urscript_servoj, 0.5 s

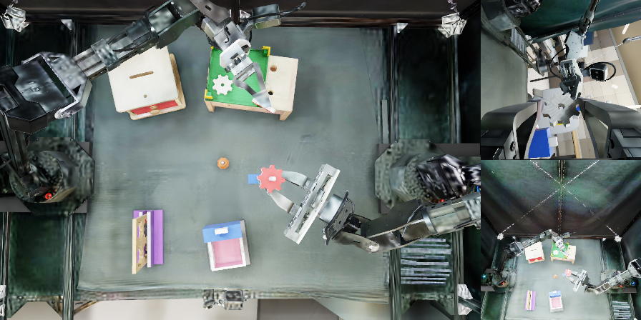R joints 25 -13 47 -110 62 130, -1 -59 278, 50 87 -2, -87 50 0, 17. L joints 39 34 -20 -86 88 26, 141 -58 279, -78 -62 -7, -20 14 97, 44. Camera -2 2 884, 6 -2 -100, 0 -100 2
servoj([0.4449, -0.2198, 0.8119, -1.9179, 1.0817, 2.2690]) # right
rq_move(186) # right
servoj([0.6753, 0.5940, -0.3528, -1.4974, 1.5300, 0.4587]) # left
rq_move(80) # left

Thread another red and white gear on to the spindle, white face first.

rq_move(255) # right
servoj([0.6485, 0.5764, -0.3549, -1.6038, 1.5595, 0.0782]) # left
rq_move(255) # left
